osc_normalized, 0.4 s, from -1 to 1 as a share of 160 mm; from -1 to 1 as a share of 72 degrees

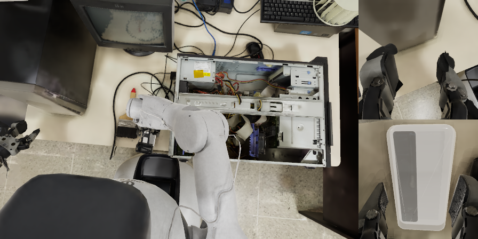R 283 25 19, -31 -2 -95, 8 100 -5, 78. L 251 452 205, 75 -30 -59, -36 -93 1, 45. Camera 228 -113 1025, 13 1 -99, 9 -100 1

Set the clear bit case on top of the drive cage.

[-0.001, 0.002, -0.029, 0.000, 0.000, 0.000, -0.28, 0.000, 0.000, 0.000, 0.000, 0.000, 0.000, 0.26]
